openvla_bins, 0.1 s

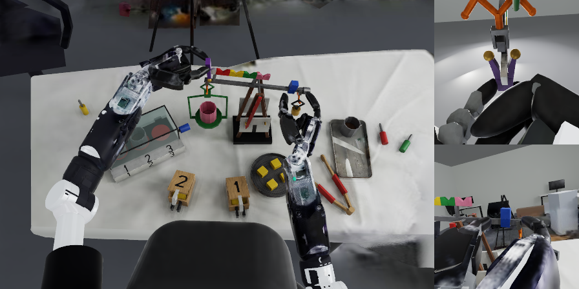R 179 -108 849, -14 -95 28, 97 -8 23, 45, tips 20 -8 149, 13 58 148, 0 30 93, -13 21 91, -33 33 93. L -22 -171 790, 92 -16 -37, 1 -90 43, 14, tips 18 15 147, 29 56 136, 28 31 78, 40 30 74, 52 32 72. Camera 895, 0 -48 -88

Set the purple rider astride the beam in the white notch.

128 128 128 128 128 128 113 128 128 128 128 128 128 128 128 128 128 128 128 128 128 128 128 128 129 130 128 129 48 128 128 128 128 128 128 128 128 128 128 128 128 128 128 128
